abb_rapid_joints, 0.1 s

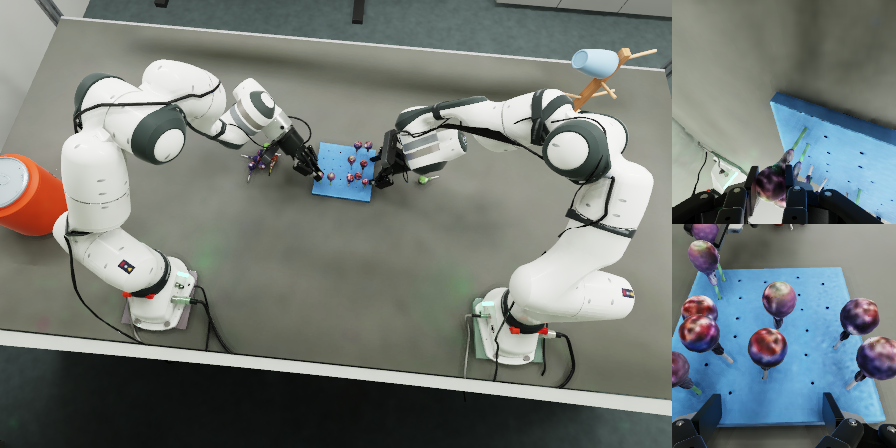R joints -3 42 45 -122 86 174 -142, 430 -83 21, 5 67 -74, 100 -7 1, 84. L joints -28 31 -2 -117 -65 117 -74, 369 84 76, -47 -67 -57, 85 -17 -50, 26. Camera -200 -5 1206, 34 2 -94, 9 -100 2
T_ROB_R: MoveAbsJ [-2.8,41.5,45.4,-122.0,85.9,174.3,-141.6], vmax, fine, tool0;
T_ROB_R: g_MoveTo 84.4;
T_ROB_L: MoveAbsJ [-28.3,31.0,-2.2,-117.0,-65.5,117.2,-74.3], vmax, fine, tool0;
T_ROB_L: g_MoveTo 25.8;

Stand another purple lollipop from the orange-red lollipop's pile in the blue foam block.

T_ROB_R: MoveAbsJ [-2.1,44.4,44.4,-120.5,86.1,174.8,-143.5], vmax, fine, tool0;
T_ROB_R: g_MoveTo 84.9;
T_ROB_L: MoveAbsJ [-28.4,32.3,-2.4,-116.5,-66.9,117.9,-75.5], vmax, fine, tool0;
T_ROB_L: g_MoveTo 0.3;
